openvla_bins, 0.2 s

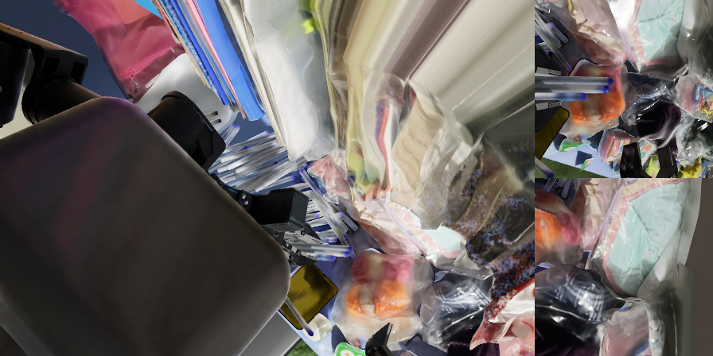R 235 245 738, 42 -60 68, 86 50 -9, 106. L 62 110 755, 73 39 56, -21 91 -35, 24. Camera 929, 0 -17 -98

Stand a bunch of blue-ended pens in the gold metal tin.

128 128 128 128 128 128 255 134 142 114 123 150 143 0
